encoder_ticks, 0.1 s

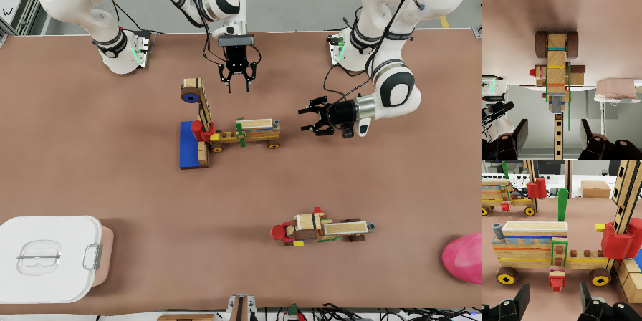R joints 43 26 43 -126 -91 105 141, 258 4 149, 86 5 -50, 7 -100 3, 64. L joints -29 13 19 -148 -98 105 -20, 391 225 160, 5 -96 -26, 100 6 0, 64. Camera 830 28 933, -35 -2 -94, 0 100 -2
2538,2341,2534,614,1016,3247,3657,64,1719,2195,2263,360,931,3244,1815,64

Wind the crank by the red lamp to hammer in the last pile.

2541,2344,2533,618,1016,3245,3656,64,1715,2193,2265,357,930,3246,1816,64
